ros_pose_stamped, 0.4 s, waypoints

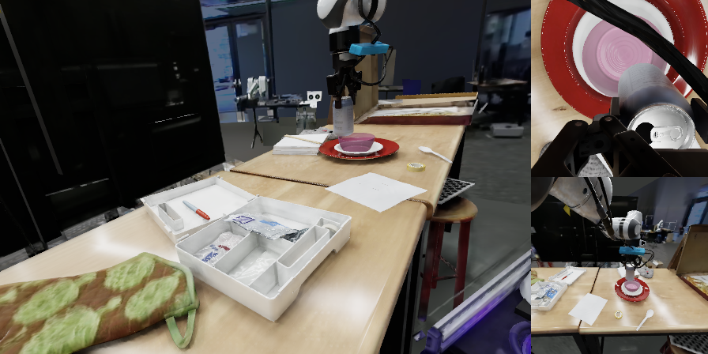R 609 -116 166, -1 -2 -100, -9 100 -2, 65. Camera -55 579 286, 82 -46 -35, -52 -85 -10
pose: {position: {x: 0.6092, y: -0.1160, z: 0.1658}, orientation: {x: 0.045, y: -0.999, z: 0.008, w: 0.004}}
gripper: {position: 0.0654}

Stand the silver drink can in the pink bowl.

pose: {position: {x: 0.5854, y: -0.1437, z: 0.1378}, orientation: {x: 0.052, y: -0.999, z: -0.003, w: -0.001}}
gripper: {position: 0.0254}
